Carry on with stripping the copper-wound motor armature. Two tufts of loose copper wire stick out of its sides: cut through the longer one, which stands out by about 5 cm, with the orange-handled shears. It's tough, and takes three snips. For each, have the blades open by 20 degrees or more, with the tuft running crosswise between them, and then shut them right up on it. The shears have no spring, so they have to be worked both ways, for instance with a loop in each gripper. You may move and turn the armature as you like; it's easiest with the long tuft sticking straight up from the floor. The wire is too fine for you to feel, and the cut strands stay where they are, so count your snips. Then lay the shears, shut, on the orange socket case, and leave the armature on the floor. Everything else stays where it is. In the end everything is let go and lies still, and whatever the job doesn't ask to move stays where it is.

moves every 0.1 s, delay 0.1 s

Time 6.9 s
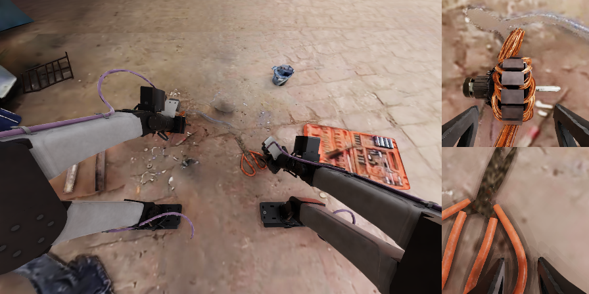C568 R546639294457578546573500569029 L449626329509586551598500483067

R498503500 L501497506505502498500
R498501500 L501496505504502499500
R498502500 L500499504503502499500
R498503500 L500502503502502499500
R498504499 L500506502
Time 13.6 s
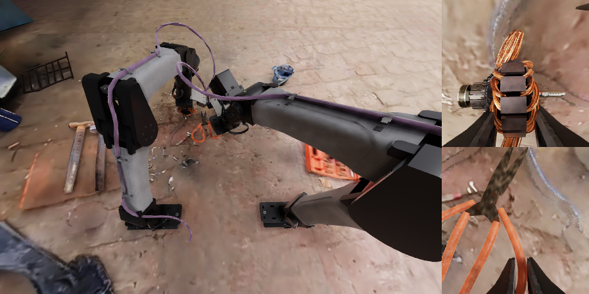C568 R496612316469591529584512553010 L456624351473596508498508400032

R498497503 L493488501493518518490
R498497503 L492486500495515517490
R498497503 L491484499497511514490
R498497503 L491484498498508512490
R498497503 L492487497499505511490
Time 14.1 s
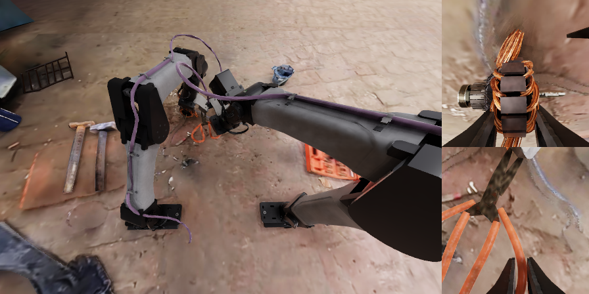C568 R496612316469591529584512553010 L457627352465593507481500402032

R499497503 L493490496500504510490
R499497503 L494493494500503510490
R499497503 L495495492500502509490
R497496505 L495497491500501508490
R497495506503500502491 L495499490499501506490
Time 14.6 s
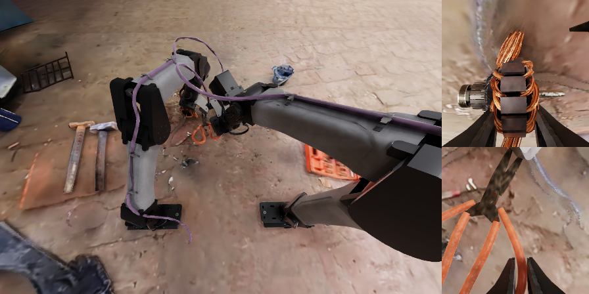C568 R497612315470591527584512553010 L457627352461592510477501403032

R496494507504500502492 L497501489498500506490
R496494507504500502491 L497502489498500505490
R495494508504500503492 L497502490497500505490
R495494508504500503492 L495502490497499505490
R495493508504500503492 L496502490496499504490
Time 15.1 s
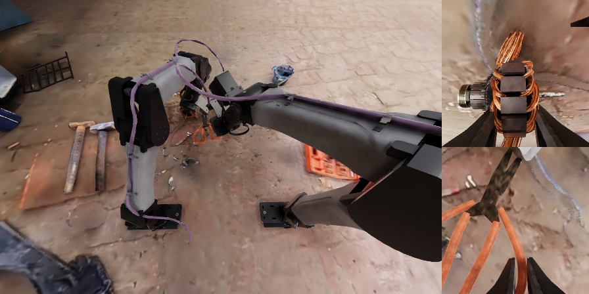C568 R497613315470592526584512553010 L458627352460591512477502403032

R495493508504500503492 L496502490496499504490
R495494508504500503492 L496501490496499504490
R495494508504500503491 L496501490496499504490
R495493508504500503492 L496501490496499504490
R495493508504500503492 L496501490496499504490
R495493508504500503492 L496501490496500504490
R495493508504500503492 L497501490496500504490
R495493508504500503492 L496502490496499504490
R495494508504500503492 L495502490497499504490
R495494508504500503492 L495501490497499504490
R495494508504500502492 L495501490496499504490
R495494508504500502492 L495502491496499504490
R495494508504500503492 L495502490496499504490
R495494508504500503492 L495501491496499504529
R495494508504500503492 L495501490496499504529
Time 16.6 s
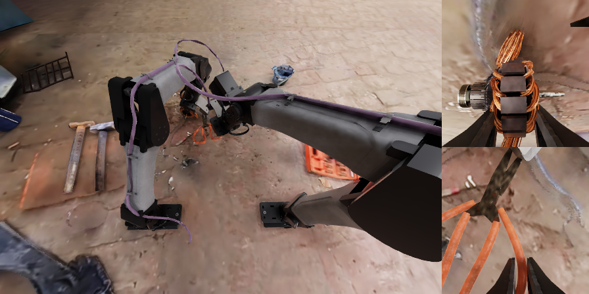C568 R497613315470592526584512553010 L458627352460591512477502403034

R495494508504500502492 L495501491496499504525
R495494508504500503491 L495502491496500504500
R496494508504500503492 L495502490496500504500
R495494508504500503492 L496501491496500504500
R496494509505498505492 L497487492496500504500
R496495510506496507492 L499472494496500504500
R496495509506496508492 L499469494496500504500
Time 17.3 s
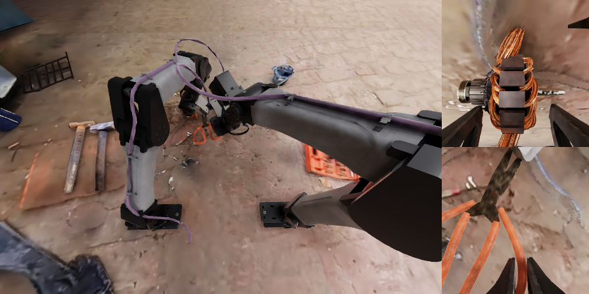C568 R495612317467590529583513554010 L457624352460591512477503403059

R501499503503494508492 L500469491496495500500
R505503496501492507492 L499474485496490497500
R506504493500491508492 L499478483496484493500
R505503493500490509492 L500480482497480489500
R504502493501489510492 L500483479498478487500
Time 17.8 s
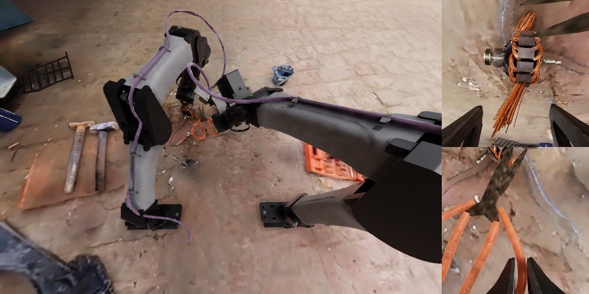C568 R496612321457584533579517559010 L460610353465593513487509401059

R502501493501488511492 L498486476498476485500
R502501492501488511492 L499488472499476485496
R500500492501488511492 L502479471503475483500
R500500491500490508492 L505471473508475482493
R499499489499492505492 L508470478511475481495
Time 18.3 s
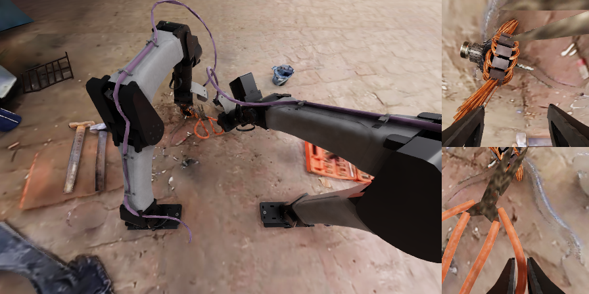C568 R497613323445577533572523566010 L458610344477597502517506402054

R498499488498494503492 L508476480511475481493
R500501486497495502492 L508483482510475482495
R501502486496496502492 L508487482509475482493
R502503486496496501492 L509486483510475482495
R502503486496496501492 L509484483510475481493
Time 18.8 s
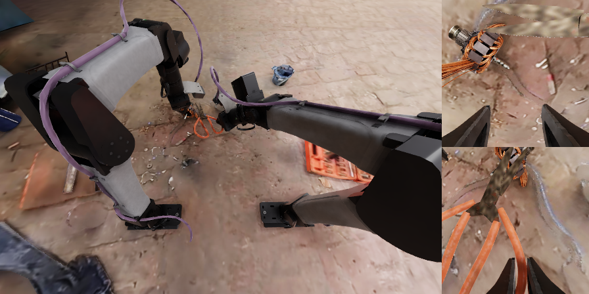C568 R496612323443575533569523568010 L458606334494600506546509411043

R503503486496497501492 L509482484511475481495
R503503486495497501492 L509482484511475481493
R503503486495497501492 L509484484510475481500
R503504486495497501492 L509485484510475481493
R503504486495497501492 L509485486510475481500
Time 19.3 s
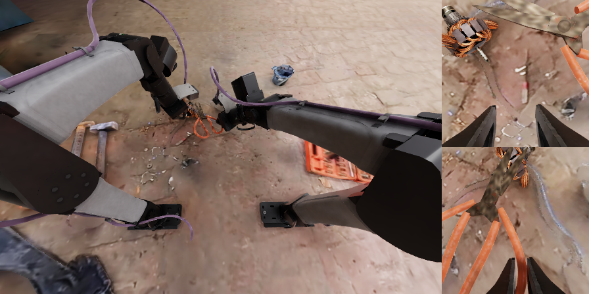C568 R496612323442575533569523568010 L459604324509598515570505429032

R503504486495497501492 L508484486510475481500
R503504486495497501492 L508483486510475480500
R503504486495497501492 L507484486510475480500
R503503487496498500492 L507484486510475481500
R503503490497498500492 L508484487509476481500
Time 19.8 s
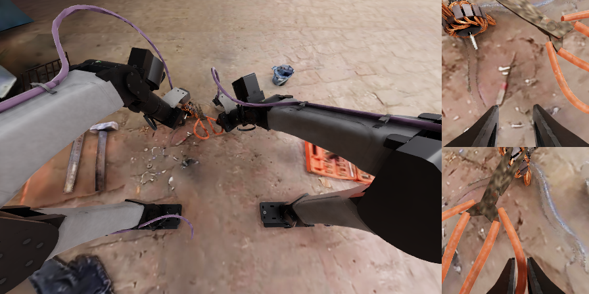C568 R496612321441575530568525569010 L460602315521594528588495453030

R502502493 L508484487510476481500
R502503495 L508485487509476481500
R502503496 L507485486509476481500
R502503496 L508485487509476481500
R502504496 L509486486510476481500
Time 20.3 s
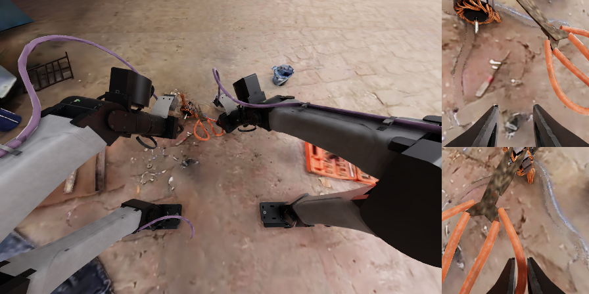C568 R496612321440574530567526570010 L461601307527586543596480480030

R502504496 L511488487509476481500
R502503496 L511490490509475481500
R502503496 L515495501508481486500
R502504496 L516499510506486491500
R502503496 L516500516505491495500
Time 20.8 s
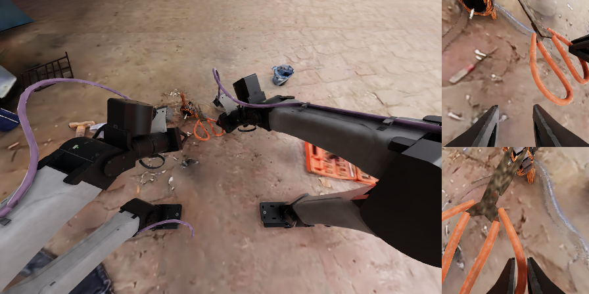C568 R496612321440574530567526570010 L466601300531578554593464499030

R502503496 L513499517505493497500
R502503496 L508497513505495497500
R502503496 L506496512505496498500
R502503496 L506497511504497498500
R502503496 L507499511504498499500
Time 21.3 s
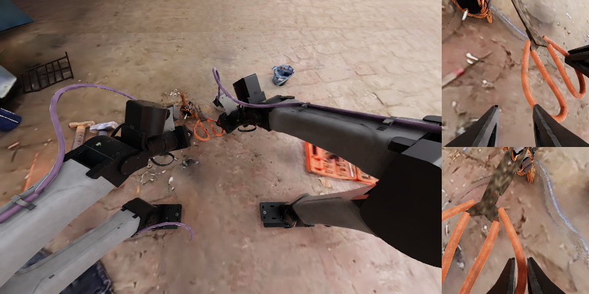C568 R496612320440575529567526570010 L470603304530577556593463503030

R502503497 L508499510503498499500
R501502498 L508498510504498499500
L507498510504499499500
L504496509504499499500
L503495507504499499500
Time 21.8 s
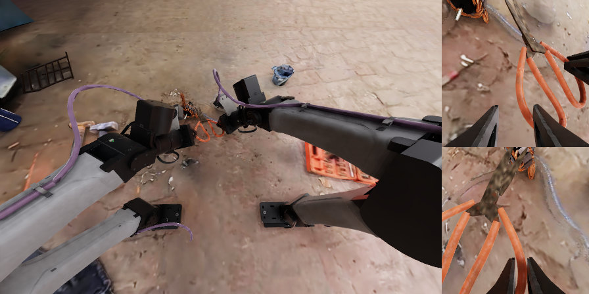C568 R496612320441575528567526569010 L472605306529577556593463503030

L502494505504499499500
L501494504503499499500
L501495504503499499500
L501495504503499499500
L501495504503499499500
L501495503503499499500
L501495503503499499500
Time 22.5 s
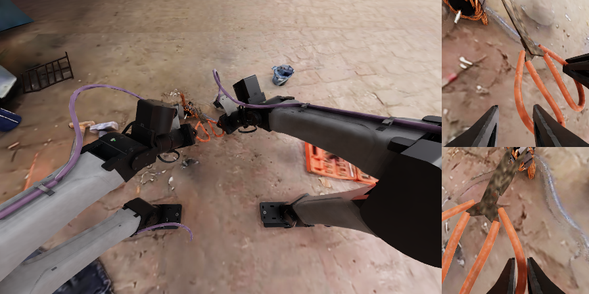C568 R497613320441575528567527569010 L472605306530577557593462503030

L501496503
L501496503
L501496502
L501496502
L501496502
L501496502
L501496502
L501496502
L501496502
L501497502
